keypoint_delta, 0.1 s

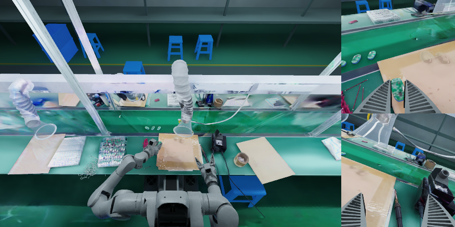R 262 1093 471, -2 38 92, 95 -28 13, 119. L -92 1156 620, 34 62 71, 90 0 -43, 25. Camera 1214, 0 77 64, 100 0 0

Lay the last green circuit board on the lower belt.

L483499517473499515519499493
